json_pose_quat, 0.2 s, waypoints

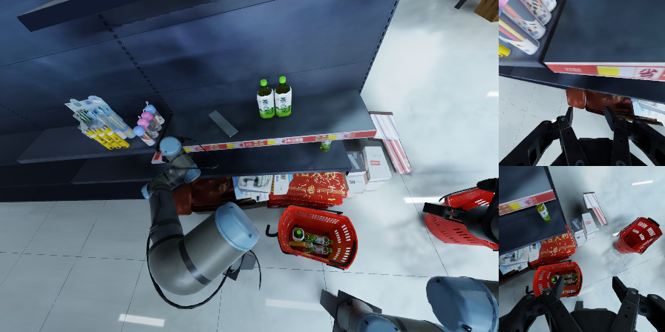R 373 -367 1023, 45 -1 -89, -1 -100 0, 87. L 335 698 899, 17 54 -82, 53 -75 -39, 62. Camera 71 4 1596, 42 35 -84, 38 -90 -19
{"right": {"position": [0.373, -0.367, 1.023], "rotation": [0.002, 0.973, -0.005, 0.232], "gripper": 0.087}, "left": {"position": [0.335, 0.698, 0.899], "rotation": [0.252, -0.922, -0.247, -0.158], "gripper": 0.062}}

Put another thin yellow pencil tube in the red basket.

{"right": {"gripper": 0.088}, "left": {"position": [0.327, 0.760, 0.947], "rotation": [0.265, -0.890, -0.310, -0.202]}}
